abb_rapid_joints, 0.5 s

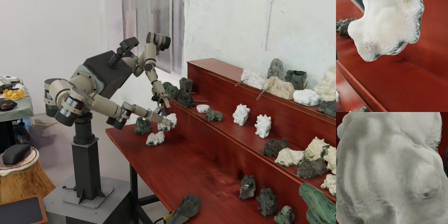R joints 35 48 149 100 -1 7 -104, 455 -150 183, 29 80 -52, 94 -34 -1, 72. L joints -93 109 40 -97 -52 18 -27, 435 -88 219, 56 -57 -60, -40 45 -80, 75. Camera 1038 -1740 861, -32 88 -34, 94 34 0
T_ROB_R: MoveAbsJ [35.2,47.7,148.7,100.4,-0.6,6.8,-104.1], vmax, fine, tool0;
T_ROB_R: g_MoveTo 72.5;
T_ROB_L: MoveAbsJ [-92.6,109.3,40.3,-97.4,-52.1,17.8,-26.5], vmax, fine, tool0;
T_ROB_L: g_MoveTo 74.9;

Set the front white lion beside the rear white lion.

T_ROB_R: g_MoveTo 31.3;
T_ROB_L: MoveAbsJ [-91.0,110.0,41.5,-95.1,-51.2,17.4,-27.6], vmax, fine, tool0;
T_ROB_L: g_MoveTo 75.0;
